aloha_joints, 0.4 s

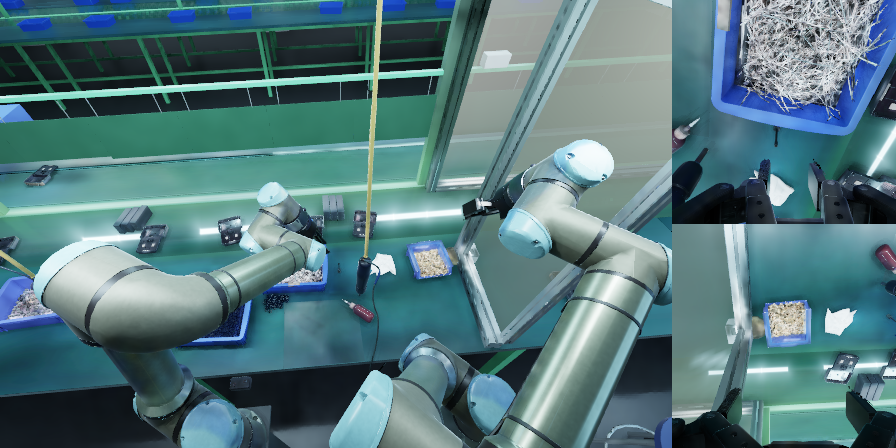R joints 44 -126 111 -95 -69 -40, 378 -367 421, 47 3 -88, 2 100 5, 88. L joints 58 -78 113 -143 -109 46, 515 43 157, 8 -42 -91, 99 17 1, 36. Camera -117 27 999, 66 -3 -75, -8 -100 -3
[1.015, -1.369, 1.980, -2.495, -1.900, 0.808, 0.41, 0.770, -2.199, 1.937, -1.653, -1.212, -0.694, 1.00]

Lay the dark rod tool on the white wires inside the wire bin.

[1.005, -1.231, 1.935, -2.500, -1.954, 1.023, 0.41, 0.770, -2.199, 1.937, -1.653, -1.212, -0.694, 1.00]
